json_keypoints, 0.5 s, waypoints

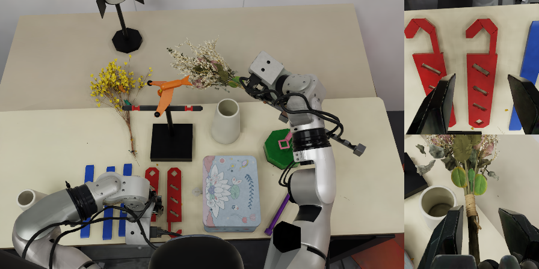R 457 -140 201, 57 47 -68, 76 -62 21, 33. L 211 122 43, 0 0 -100, 6 100 0, 49. Camera -9 -3 864, 46 -2 -89, -5 -100 -1
{"right": {"points": [389.1, -195.8, 282.2, 437.6, -123.4, 195.6, 477.3, -156.1, 206.5]}, "left": {"points": [212.0, 121.8, 163.2, 213.6, 155.8, 43.1, 209.2, 87.2, 43.3]}}

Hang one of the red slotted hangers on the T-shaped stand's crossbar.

{"right": {"points": [370.9, -212.3, 301.4, 418.4, -138.8, 215.1, 458.5, -172.0, 225.2]}, "left": {"points": [212.8, 124.4, 130.7, 214.3, 158.5, 10.6, 210.7, 89.8, 10.7]}}
